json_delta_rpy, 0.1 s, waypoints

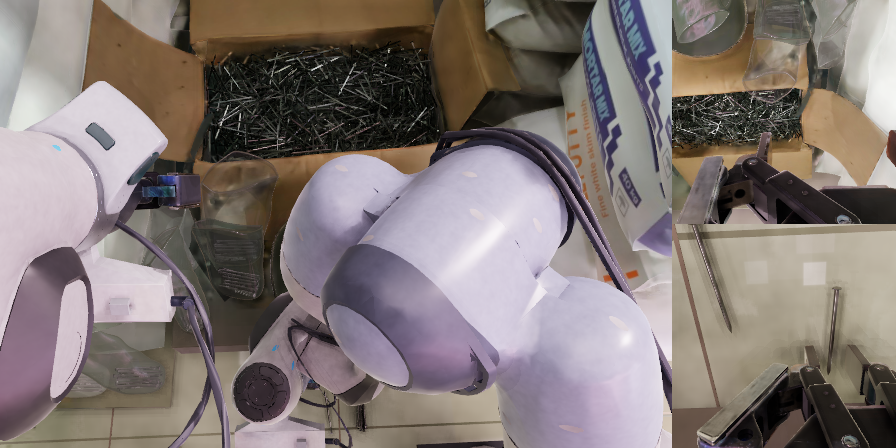R 194 61 13, 15 0 -99, 1 100 0, 28. L 342 175 501, 46 -1 -89, 2 100 0, 88. Camera 81 -16 1030, 37 -3 -93, -4 -100 1

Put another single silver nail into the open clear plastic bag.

{"right": {"rotation": {"roll": -0.1, "pitch": -0.9, "yaw": -0.1}, "grip": 0.00}}
